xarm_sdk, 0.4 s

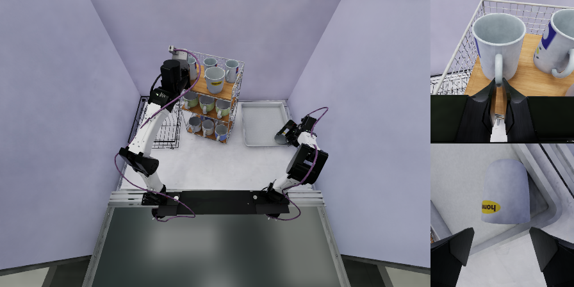R 354 -444 96, 64 -5 -77, -53 -76 -39, 91. L 473 123 461, 97 -18 -18, -19 -98 -2, 8. Camera -181 -1 956, 50 0 -87, -1 -100 -1
right.set_servo_cartesian([354.3, -444.4, 96.4, -153.3, -30.5, -49.2])
right.set_gripper_position(844)
left.set_servo_cartesian([473.3, 123.5, 461.4, -173.9, -79.8, -17.0])
left.set_gripper_position(75)

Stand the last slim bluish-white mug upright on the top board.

right.set_servo_cartesian([356.2, -448.4, 98.7, -154.2, -29.4, -50.4])
right.set_gripper_position(849)
left.set_servo_cartesian([475.1, 126.5, 489.9, -175.8, -84.8, -15.4])
left.set_gripper_position(0)
